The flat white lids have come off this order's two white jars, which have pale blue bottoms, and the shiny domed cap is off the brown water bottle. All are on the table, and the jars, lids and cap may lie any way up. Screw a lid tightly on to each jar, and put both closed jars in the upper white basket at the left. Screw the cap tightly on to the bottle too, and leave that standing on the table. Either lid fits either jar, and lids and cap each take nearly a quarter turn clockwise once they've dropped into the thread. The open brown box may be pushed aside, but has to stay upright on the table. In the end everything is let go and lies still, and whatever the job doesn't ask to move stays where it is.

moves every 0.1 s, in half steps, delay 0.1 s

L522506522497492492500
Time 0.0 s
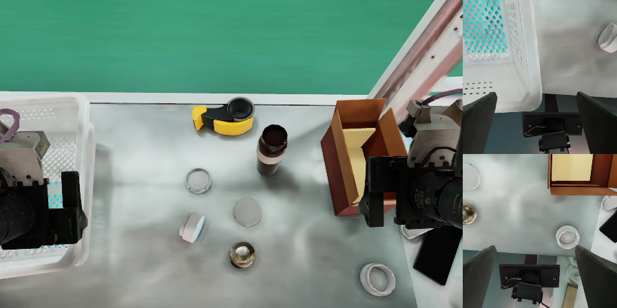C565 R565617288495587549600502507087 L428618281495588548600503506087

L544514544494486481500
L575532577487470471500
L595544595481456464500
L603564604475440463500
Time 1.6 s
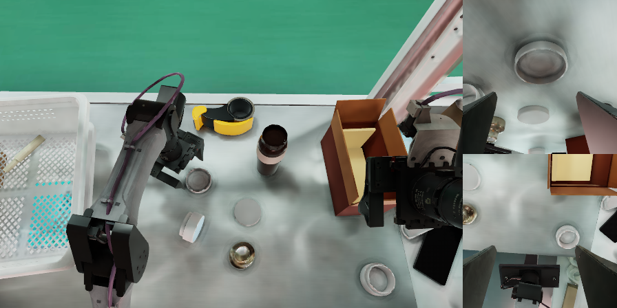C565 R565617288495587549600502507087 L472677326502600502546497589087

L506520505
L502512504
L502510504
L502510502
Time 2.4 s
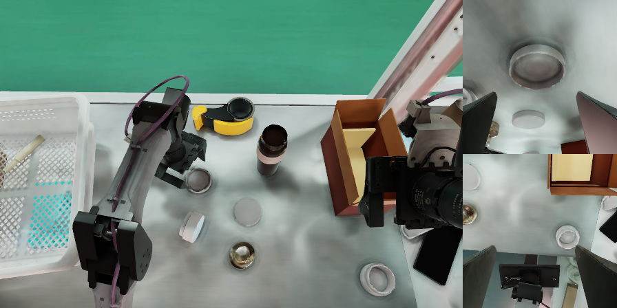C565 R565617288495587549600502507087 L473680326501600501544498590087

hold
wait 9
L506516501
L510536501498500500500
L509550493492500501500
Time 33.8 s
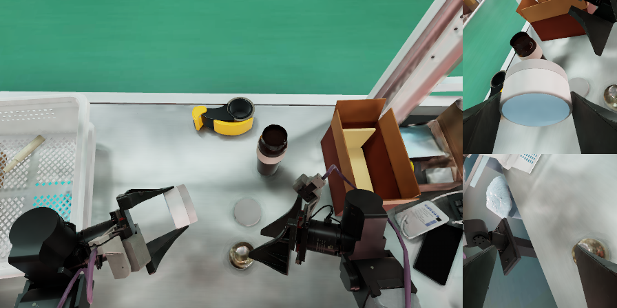C565 R514651278408529527540568562086 L475623290588509546538543418072

R658562545588488374500 L334454577430404475490
R678550527575464367500 L326466560430400471490
R692542512559448363500 L321472547429398469490
R699524499539430369500 L318492531425394467490
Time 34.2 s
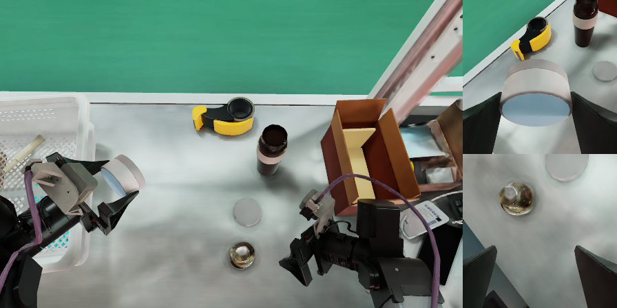C565 R532663276432564534565532569086 L453616300563523574572520433072

R702516487518420377500 L317504523427392467490
R699508477498416393500 L320530509425392469490
R692502466483416406500 L323548499422392471490
R659510471479430430500 L336578488418396472490
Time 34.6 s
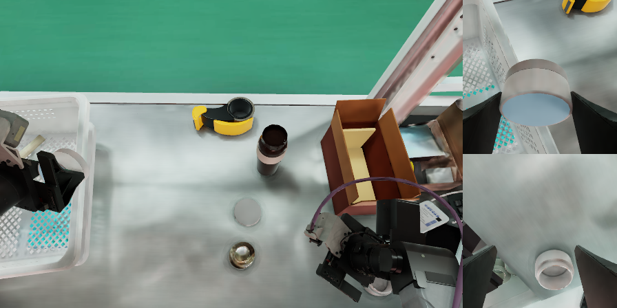C565 R564669268475595516549498587086 L422618304521557580598492480072

R630522480481442450500 L345598483416400476490
R587526492489456469500 L366622475413408482490
R552528499494466483500 L378636472415416486490
R526522502497472492500 L405644465421428488490
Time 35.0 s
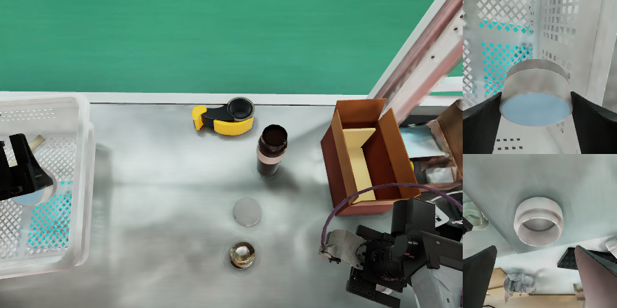C565 R582672264498600501533500595086 L401635302499589546596488524072

R514514501500478498500 L423646461427438489490
R510508503502480500500 L449626463441450488490
R508506505502480500500 L466606473455460488490
R508506505502482500500 L480568480473466491490
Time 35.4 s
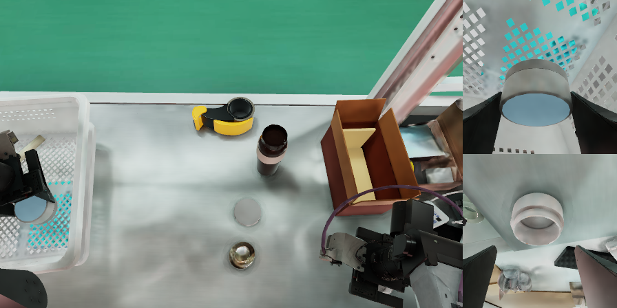C565 R584674263500600499530501595086 L391658298498600509590498543072

R506506505502482500500 L487542485484470494490
R504506502502484502500 L491520485492470497490
R502502504502484502500 L496514484492470495490
R502500504502488500500 L498514484492472495517
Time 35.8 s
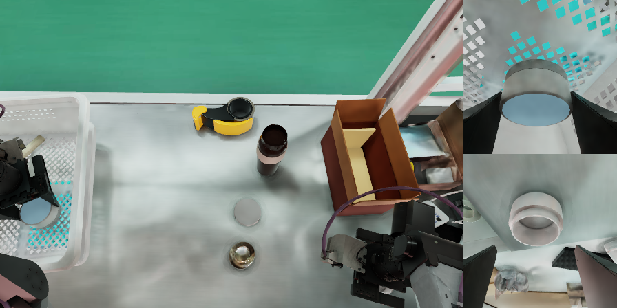C565 R584675263500600499526501596086 L390664298499600503589500545072

R498500504502492500500 L498514482492472495517
L498514482492472495515
L498514482493472493500
R498498502 L500514484492474495500
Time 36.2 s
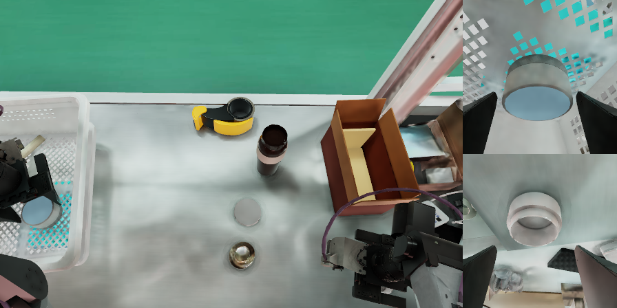C565 R585675263500600499522501597086 L389664297499600502588500547087

L503514490494480495500
L509512495494486495500
L506508497496490496500
L504508498496494498500
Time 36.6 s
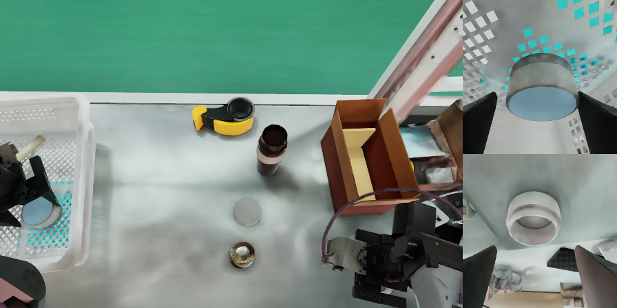C565 R585675264500600500522500598086 L389665296500600501584500554087

L502506502
hold
hold
L498496504
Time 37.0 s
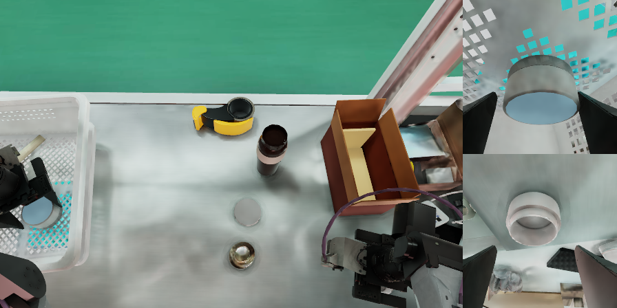C565 R585675264500600500522500598086 L389666295501600498583500556087

L498494504
L498494504
L498494504
L498496504
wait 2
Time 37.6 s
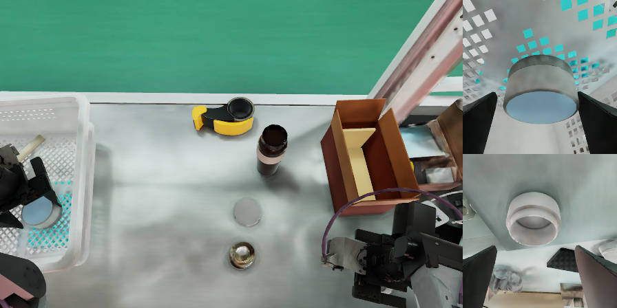C565 R584675264500600500522500597086 L389666296501600499583500556087

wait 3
R507526495 L500476502510500503500
R513552489 L501450506518500506500
R509568485 L512402517539498508500
R505572488494496503500 L523356530565496510500
R501558492492494503500 L557326540586500502500
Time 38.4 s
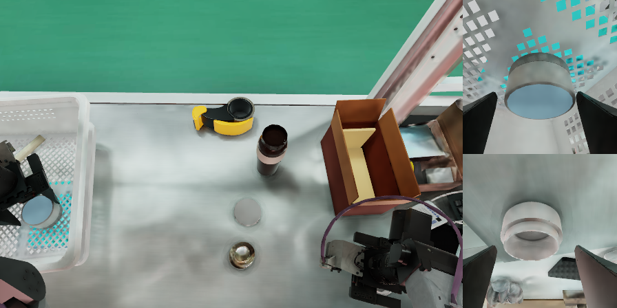C565 R586683264501600503524497597086 L389661298497600508583498556087

R499540490492496503500 L587324536593506491500
R499520494496496502500 L623354534589518476500
R500510496 L648378532583532468500
R500506496 L674404525576546461500
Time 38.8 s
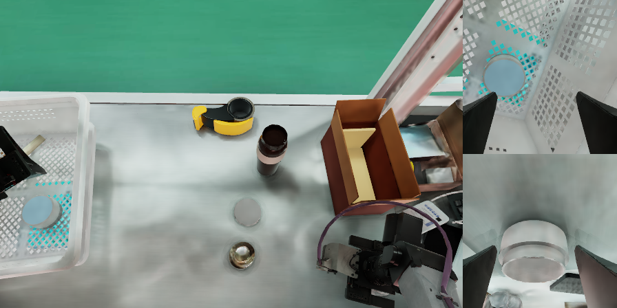C565 R586689263500600501524499597086 L397633305494582556585475545087

R502506498 L695416519572560461500
R502504498496496502460 L713438500566572458500
R502504498496496502460 L716454484560580460500
R502504498498498502460 L719480461550588461500
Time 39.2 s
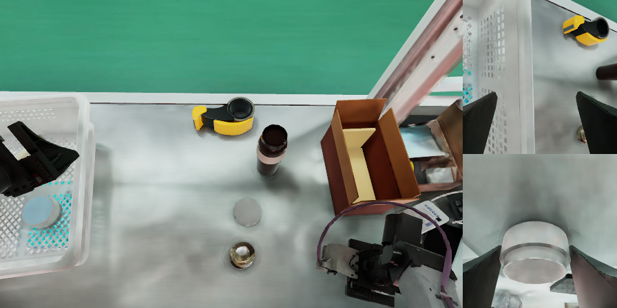C565 R586689263500600501523499597072 L422620311522551583589454505087

R500504498498498502460 L716498444544592462500
R496484504500496504460 L706518423539596468500
R489464509504496504490 L698530404535598471500
R452450542525490516490 L682538381532600477500
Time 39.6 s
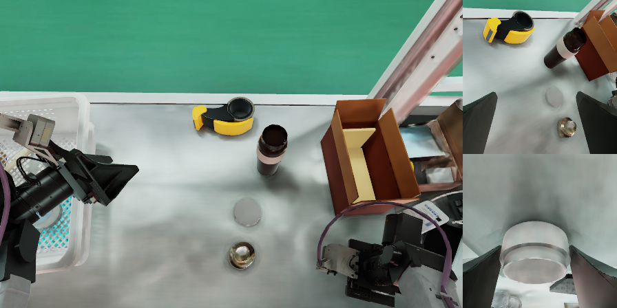C565 R585689262499600500523501597072 L453621308563521575573452452087

R420440581548486527490 L670542365530600483500
R379436607568480543490 L649538351529596489500
R351440612575478557490 L629536344531592495500
R330436596572470569490 L598528359518574498500
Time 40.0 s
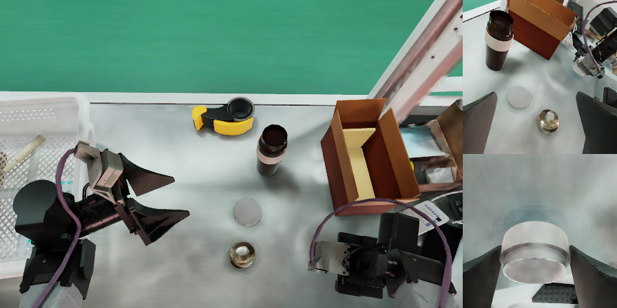C565 R573682273486596523514478597072 L479626293592503539538467414087

R317438569561462576490 L574522378508558499500
R315420549557452578490 L547514412504538498500
R314402533555446578490 L531510431500526500500
R320386509553436573490 L517510451494516499500
